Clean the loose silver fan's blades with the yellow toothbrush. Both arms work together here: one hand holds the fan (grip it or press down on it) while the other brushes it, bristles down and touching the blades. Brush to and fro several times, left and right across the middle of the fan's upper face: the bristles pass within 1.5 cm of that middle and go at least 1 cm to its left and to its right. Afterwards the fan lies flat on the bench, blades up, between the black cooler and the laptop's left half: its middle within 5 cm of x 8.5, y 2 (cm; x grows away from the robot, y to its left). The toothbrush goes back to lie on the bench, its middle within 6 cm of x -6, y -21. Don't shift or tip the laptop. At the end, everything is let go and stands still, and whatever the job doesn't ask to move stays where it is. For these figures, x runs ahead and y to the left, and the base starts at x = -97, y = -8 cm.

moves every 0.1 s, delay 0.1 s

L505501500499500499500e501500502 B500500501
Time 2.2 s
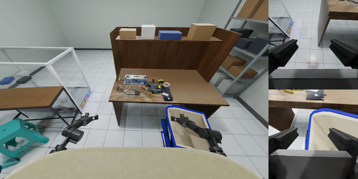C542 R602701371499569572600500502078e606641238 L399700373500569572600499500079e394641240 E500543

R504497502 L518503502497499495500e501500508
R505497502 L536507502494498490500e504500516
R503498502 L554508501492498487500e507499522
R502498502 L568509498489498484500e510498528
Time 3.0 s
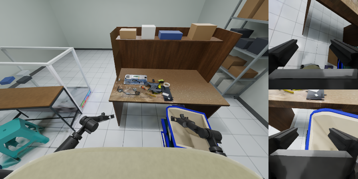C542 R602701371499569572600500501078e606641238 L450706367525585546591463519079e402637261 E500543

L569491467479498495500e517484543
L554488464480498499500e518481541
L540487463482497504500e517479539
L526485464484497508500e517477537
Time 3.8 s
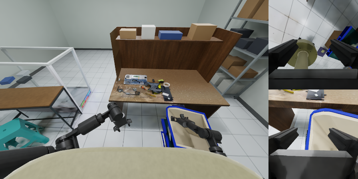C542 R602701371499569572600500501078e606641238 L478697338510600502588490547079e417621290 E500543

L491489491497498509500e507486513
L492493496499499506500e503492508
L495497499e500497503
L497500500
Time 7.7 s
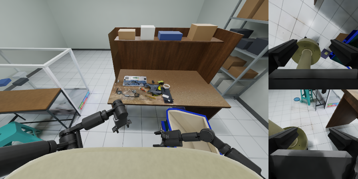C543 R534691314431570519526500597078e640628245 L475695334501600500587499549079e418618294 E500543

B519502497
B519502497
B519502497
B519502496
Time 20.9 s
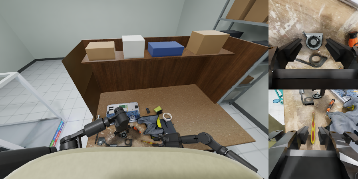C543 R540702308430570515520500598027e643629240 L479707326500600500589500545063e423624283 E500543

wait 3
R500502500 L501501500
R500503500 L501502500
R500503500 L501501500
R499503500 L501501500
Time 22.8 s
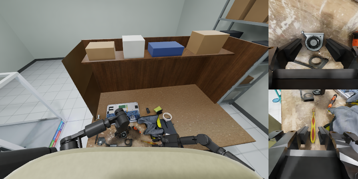C543 R540707308430570515520499598027e641630240 L479710326500600500589500545063e424624282 E500543

hold
R500500500500500500493 L500500501500500500493
R500500500500500500493 L501500500500500500493
R500500500500500500486 L500500500500500500486
R500500500500500500488 L500500500500500500486
R500500500500500500490 L500500500500500500486
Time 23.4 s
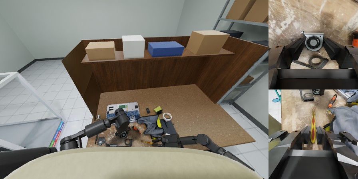C543 R540707308430570515520499598013e641630240 L479710326500600500589500545049e424624282 E500543

R500500500500500500491 L500500500500500500486
R500500500500500500495 L500499500500500500493
R500499500500500500495 L500499500500500500493
R500494500500500500495 L500499500500500500493
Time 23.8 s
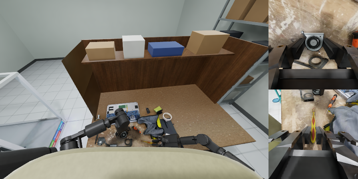C543 R540707308430570515520499598013e641630240 L479710326500600500589500545049e424624282 E500543

R500490500 L500497500
R500494500 L500498500
R498496501 L500498500
R496493501 L500496500
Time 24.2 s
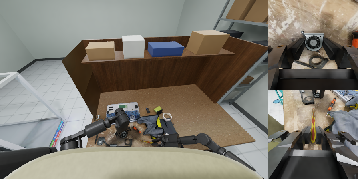C543 R539704308429569515521500598013e641630240 L479710325500600500589500545049e424624282 E500543

R495492501 L500496500
R496494501 L500497500
R498496501
R497497501
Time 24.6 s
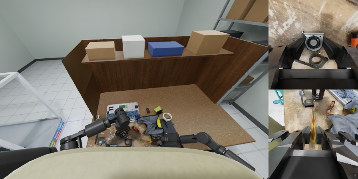C543 R537701309430569515521500598013e641629241 L479709326500600500589500545049e424624283 E500543

R496496501 L500498500
R496496501 L500498500
R497496501
R497496501 L500499500
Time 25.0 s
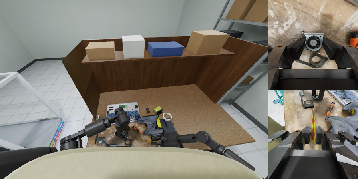C543 R536700309430570515521500598013e641630242 L479708326500600500589500545049e424624283 E500543

R497497501 L500498500
R497498501
R498498501
R498497501
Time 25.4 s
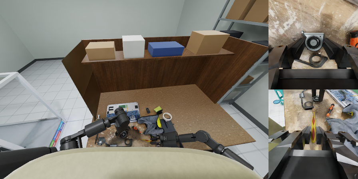C543 R535699309430570515521500598013e640630243 L479708326500600500589500545049e424624283 E500543

R498497501 L500498500
R498498500
R497498500
R497497501
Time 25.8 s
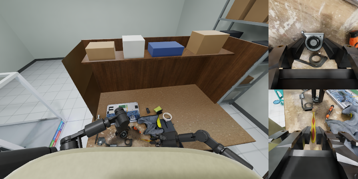C543 R534698310430570515521500598013e640630243 L479708326500600500589500545049e424624283 E500543

R498498501
R498498500 L500498500
R498497500
R498498501
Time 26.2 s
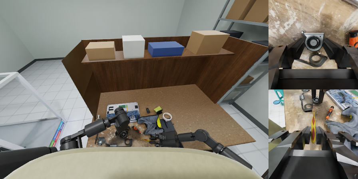C543 R533697310430570515521500598013e640630244 L479707326500600500589500545049e424624283 E500543

hold
hold
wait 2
L498500500500498500490e499500500
L495500501500493500490e496501500
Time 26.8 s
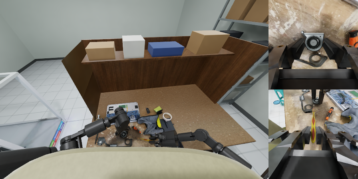C543 R533697310430570515520500598013e639630244 L480707326500600500589500546049e423624283 E500543

L490502502499487500490e493502499
L485503504499481500490e490503499
L482503505500477500490e487504498
L479502505500475500490e485505497
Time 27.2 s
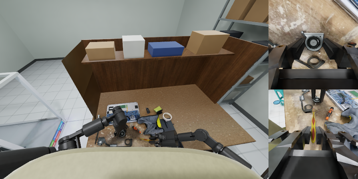C543 R533697310430570515520500598013e639630244 L474708327501600499572500569049e420625282 E500543

L477502505500473500490e484505497
L477502505500473500490e484504497
L477502505500475500490e486504497
L478502505500476501490e487503498
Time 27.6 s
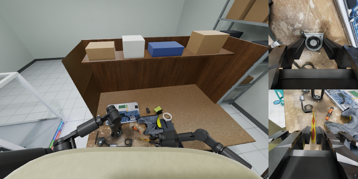C543 R533697310430570515520500598013e639630244 L464708330501600499538500592049e414627281 E500543

L482501504500480501490e489502499
L487500503500486500490e492502498
L492500502500492500490e495501498
L497500501500497500490e498500499
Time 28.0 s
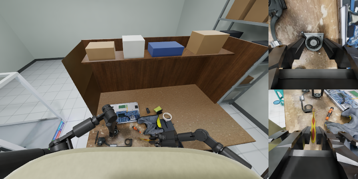C543 R533697310430570515520500598013e639630244 L459709331501600500516500599049e410628281 E500543

hold
hold
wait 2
R496500501499501500490e498501502
R485502503497502500490e490503509
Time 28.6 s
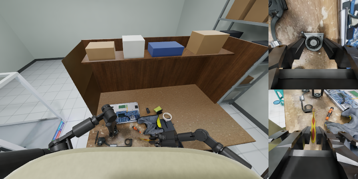C543 R532697310430570515521500598013e637631246 L458709331501600500515500599049e410628281 E500543

R471504506495503500490e481505519
R458504509494504500490e472506528
R448502510495503499490e465504535
R442500511496502498490e460500541
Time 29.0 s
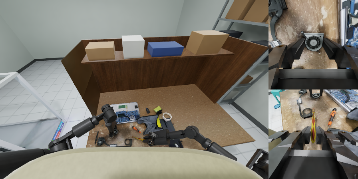C543 R516699313431572512527510596013e627632256 L458709331501600500515500599049e410628281 E500543

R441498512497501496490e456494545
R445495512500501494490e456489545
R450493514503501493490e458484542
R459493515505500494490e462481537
